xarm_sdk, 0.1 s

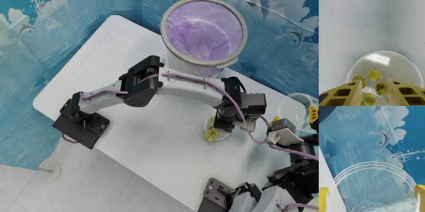R 270 -317 226, 93 38 -4, 19 -38 90, 93. L 234 -178 41, 11 -22 -97, -98 -19 -6, 27. Camera -99 -69 758, 35 18 -92, 49 -87 1
right.set_servo_cartesian([270.2, -317.3, 225.6, 92.6, -25.1, 111.0])
right.set_gripper_position(839)
left.set_servo_cartesian([233.8, -177.7, 40.5, -176.3, -13.7, -79.7])
left.set_gripper_position(243)

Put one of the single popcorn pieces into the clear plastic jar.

right.set_servo_cartesian([270.2, -317.3, 225.6, 92.6, -25.2, 111.0])
right.set_gripper_position(771)
left.set_servo_cartesian([234.6, -180.6, 27.8, -176.0, -13.8, -79.6])
left.set_gripper_position(236)
